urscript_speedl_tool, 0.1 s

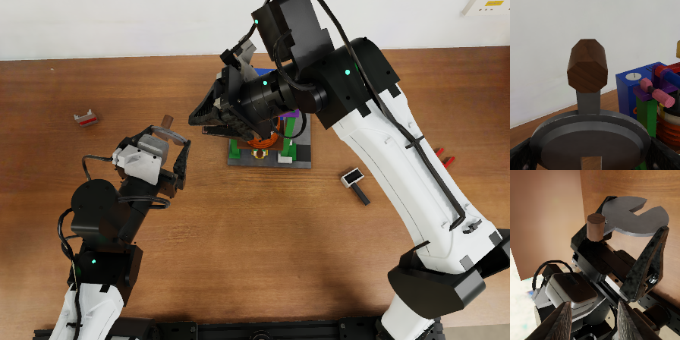R -75 428 247, -84 55 -3, 55 84 -4, 30. L -152 527 270, 32 12 94, 93 15 -34, 71. Camera 787, 1 93 37, 100 -1 0

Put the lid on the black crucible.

speedl(in_tool([0.000, 0.000, 0.000, 0.00, 0.00, 0.00]), a=5) # right
rq_move(178) # right
speedl(in_tool([0.004, 0.017, -0.012, 0.00, 0.07, 0.03]), a=5) # left
rq_move(178) # left
